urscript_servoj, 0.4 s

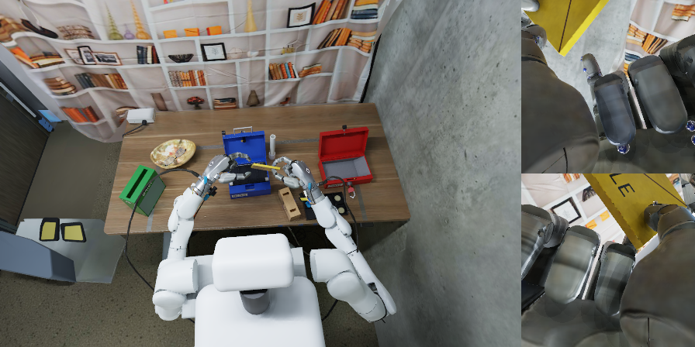R joints -89 -35 6 -132 -9 19 -5, 414 -94 351, 37 89 -27, -89 26 -37, 5, tips -49 -153 230, -49 -164 230, -27 -142 136, -6 -143 132, 16 -145 129. L joints 72 17 -1 -130 17 -17 -28, 418 1 360, 5 -93 -37, 94 -8 32, 40, tips -51 144 228, -50 195 228, -21 153 127, 0 156 123, 20 157 118. Camera -143 -14 1345, 47 -3 -88, -8 -100 -1
servoj([-1.5538, -0.6091, 0.0979, -2.3016, -0.1603, 0.3308, -0.0881]) # right
rq_move(241) # right
set_thumb([-0.049, -0.153, 0.230]) # right
set_index([-0.049, -0.164, 0.230]) # right
set_middle([-0.027, -0.142, 0.136]) # right
set_ring([-0.006, -0.143, 0.132]) # right
set_little([0.016, -0.145, 0.129]) # right
servoj([1.2494, 0.2884, -0.0139, -2.2707, 0.2882, -0.2886, -0.4815]) # left
rq_move(148) # left
set_thumb([-0.051, 0.144, 0.228]) # left
set_index([-0.050, 0.195, 0.228]) # left
set_middle([-0.021, 0.153, 0.127]) # left
set_ring([0.000, 0.156, 0.123]) # left
set_little([0.020, 0.157, 0.118]) # left

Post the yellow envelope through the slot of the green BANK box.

rq_move(255) # right
set_thumb([-0.049, -0.153, 0.231]) # right
set_middle([-0.027, -0.142, 0.137]) # right
servoj([1.2199, 0.2648, 0.0526, -2.2724, 0.3429, -0.2555, -0.4618]) # left
rq_move(141) # left
set_thumb([-0.051, 0.145, 0.227]) # left
set_index([-0.050, 0.194, 0.228]) # left
